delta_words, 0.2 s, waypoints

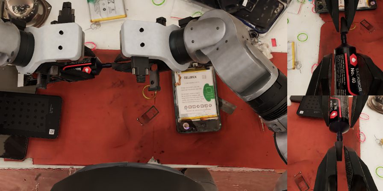R -35 612 167, -79 61 -5, -6 1 100, 9. L -83 611 165, 70 71 -1, -1 0 -100, 30. Camera 695, 0 98 19, 100 0 0

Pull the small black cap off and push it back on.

R left 6 tipaway 0 close 9 L right 1 near 1 tipaway 0 close 30
